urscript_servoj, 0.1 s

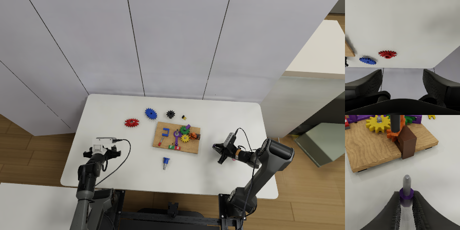R joints -23 115 -28 -86 -58 2, 294 -239 50, 48 70 -52, 84 -54 5, 13. L joints 11 43 -24 -5 33 9, 220 325 185, 68 5 -73, -6 100 1, 69. Camera -95 6 1091, 49 0 -87, 3 -100 1
servoj([-0.4067, 2.0142, -0.4918, -1.4931, -1.0178, 0.0377]) # right
rq_move(222) # right
servoj([0.1847, 0.7424, -0.4166, -0.0903, 0.5800, 0.1520]) # left
rq_move(78) # left

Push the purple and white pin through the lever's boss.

servoj([-0.2644, 1.8253, -0.3953, -1.3820, -0.8237, 0.0164]) # right
rq_move(255) # right
